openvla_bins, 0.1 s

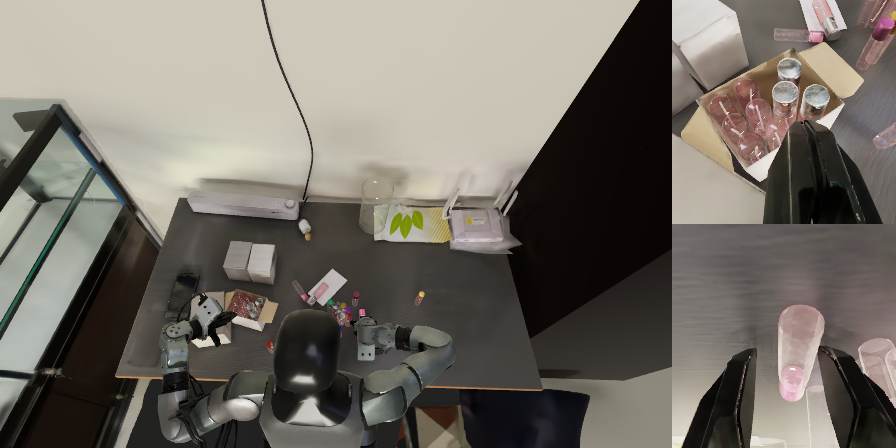R 87 312 1105, 2 15 99, -100 -3 2, 32. L -289 256 995, 65 -12 75, 62 65 -44, 0. Camera 1103, 1 -56 -83

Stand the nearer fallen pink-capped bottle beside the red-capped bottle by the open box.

128 128 128 128 128 128 98 128 128 128 128 128 128 0
